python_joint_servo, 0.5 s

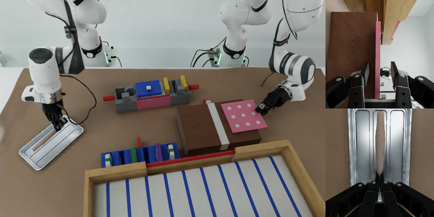R joints -10 5 7 -137 -18 154 50, 548 -447 53, 20 -15 -97, -60 -80 0, 5. L joints -9 17 32 -144 -102 85 68, 511 379 104, 58 -81 -1, 1 -1 100, 40. Camera 1060 -13 860, -60 1 -80, 1 100 0
right.servo_j([-0.183, 0.087, 0.115, -2.394, -0.314, 2.689, 0.879])
right.gripper.move(0.005)
left.servo_j([-0.151, 0.305, 0.558, -2.522, -1.783, 1.476, 1.193])
left.gripper.move(0.040)

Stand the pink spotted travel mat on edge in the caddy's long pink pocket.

right.servo_j([-0.188, 0.128, 0.116, -2.374, -0.289, 2.686, 0.853])
right.gripper.move(0.000)
left.servo_j([-0.150, 0.308, 0.558, -2.521, -1.785, 1.469, 1.202])
left.gripper.move(0.000)
